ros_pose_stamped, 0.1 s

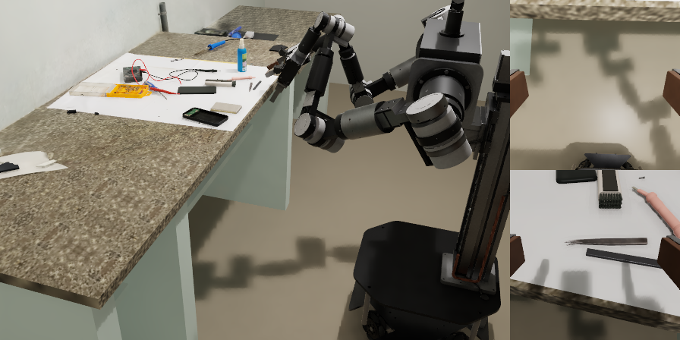R 687 -127 79, 83 20 -52, 23 -97 0, 74. L 595 82 80, 47 2 -88, 4 -100 0, 74. Base. Camera 116 1680 778, 28 -81 -51, -94 -33 0
right_pose: {position: {x: 0.6867, y: -0.1266, z: 0.0789}, orientation: {x: -0.865, y: -0.098, z: -0.488, w: 0.057}}
right_gripper: {position: 0.0740}
left_pose: {position: {x: 0.5949, y: 0.0817, z: 0.0798}, orientation: {x: -0.970, y: -0.018, z: -0.242, w: 0.004}}
left_gripper: {position: 0.0740}
base: {forward: 0.0000, left: 0.0000, turn_left: 0.000}

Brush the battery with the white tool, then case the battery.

right_pose: {position: {x: 0.6867, y: -0.1267, z: 0.0790}, orientation: {x: -0.865, y: -0.099, z: -0.488, w: 0.057}}
left_pose: {position: {x: 0.5949, y: 0.0816, z: 0.0796}, orientation: {x: -0.970, y: -0.019, z: -0.242, w: 0.003}}
base: {forward: 0.0099, left: 0.0002, turn_left: 0.000}
